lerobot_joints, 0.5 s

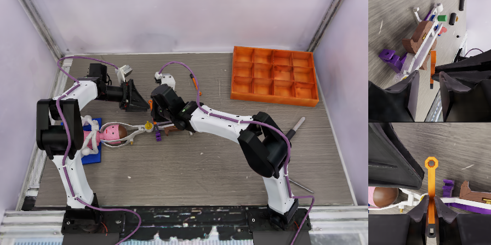R joints 50 116 85 -7 11 34, 364 109 111, 64 48 -61, 32 -88 -36, 8. L joints -1 118 81 -33 64 -8, 392 144 111, 14 -90 -41, -18 -43 88, 28. Camera -162 -9 962, 49 1 -87, -1 -100 -2
{"right_j1.pos": 49.7, "right_j2.pos": 116.2, "right_j3.pos": 85.1, "right_j4.pos": -7.3, "right_j5.pos": 10.9, "right_j6.pos": 34.4, "right_grip.pos": 10, "left_j1.pos": -1.2, "left_j2.pos": 118.0, "left_j3.pos": 81.4, "left_j4.pos": -33.1, "left_j5.pos": 63.6, "left_j6.pos": -8.4, "left_grip.pos": 31}

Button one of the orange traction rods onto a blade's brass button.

{"right_j1.pos": 49.7, "right_j2.pos": 116.2, "right_j3.pos": 85.1, "right_j4.pos": -7.3, "right_j5.pos": 10.9, "right_j6.pos": 34.4, "right_grip.pos": 0, "left_j1.pos": -3.5, "left_j2.pos": 117.8, "left_j3.pos": 80.1, "left_j4.pos": -26.5, "left_j5.pos": 62.7, "left_j6.pos": -12.7, "left_grip.pos": 31}
